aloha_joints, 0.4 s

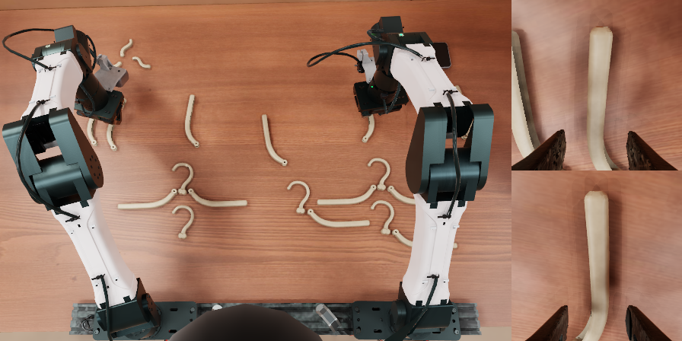R joints 3 135 107 -62 0 -7, 449 -228 29, -1 0 -100, 17 -99 0, 38. L joints 15 137 111 -64 -1 33, 443 374 29, -1 0 -100, -30 -95 0, 39. Camera 13 11 930, 31 3 -95, 0 -100 -3
[0.257, 2.393, 1.931, -1.109, -0.010, 0.575, 0.42, 0.061, 2.358, 1.862, -1.079, 0.009, -0.119, 0.41]

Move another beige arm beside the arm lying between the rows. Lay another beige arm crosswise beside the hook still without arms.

[0.257, 2.408, 1.904, -1.067, -0.006, 0.578, 0.42, 0.059, 2.378, 1.843, -1.037, 0.009, -0.120, 0.42]
